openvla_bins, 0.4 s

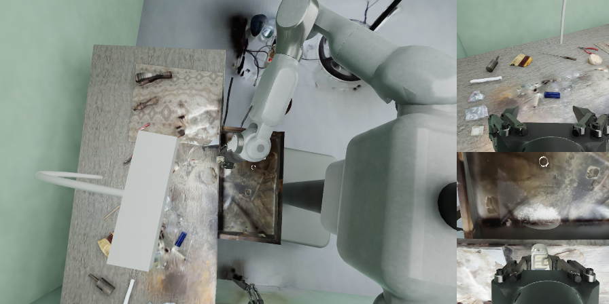R -31 31 962, -34 15 93, -1 99 -17, 29. L -6 431 730, -74 -24 63, 41 -90 15, 89. Camera 1105, 0 -15 -99

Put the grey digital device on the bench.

85 158 136 127 120 68 53 128 128 128 128 128 128 255
